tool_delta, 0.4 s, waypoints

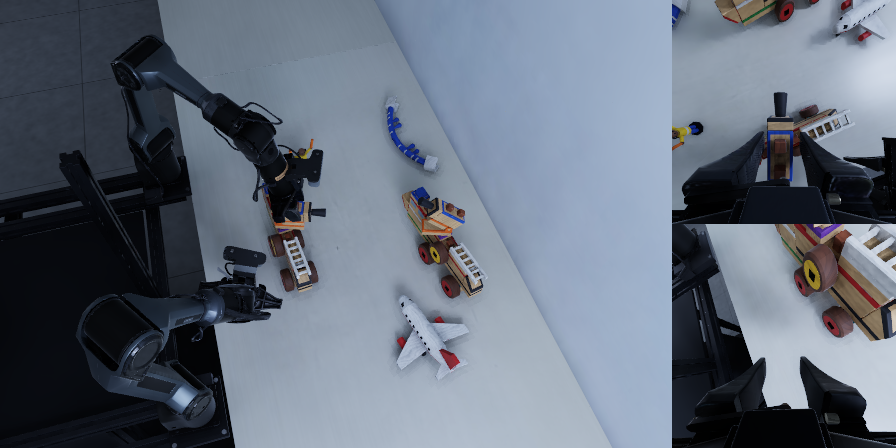R -197 1052 537, -12 84 52, 97 22 -14, 45. L -84 955 686, 29 96 -3, -8 -1 -100, 46. Camera 1129, 0 83 56, 100 0 0

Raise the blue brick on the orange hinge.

R500500500501501500501 L495498513501497499501
